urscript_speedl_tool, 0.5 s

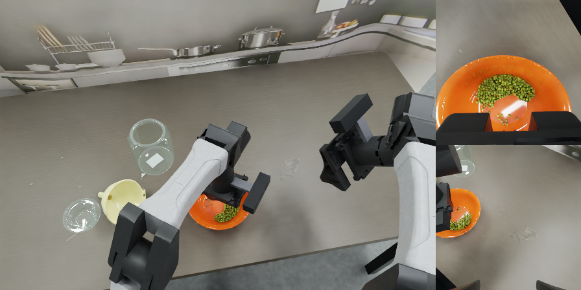R 257 611 368, -47 74 48, 70 -1 71, 74. L -19 760 377, 9 99 -5, -47 0 -88, 11. Camera 824, 0 82 58, 100 0 0

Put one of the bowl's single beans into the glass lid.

speedl(in_tool([0.000, 0.000, 0.000, 0.00, 0.00, 0.00]), a=5) # right
rq_move(0) # right
speedl(in_tool([-0.002, -0.003, 0.051, 0.02, -0.07, 0.05]), a=5) # left
rq_move(218) # left
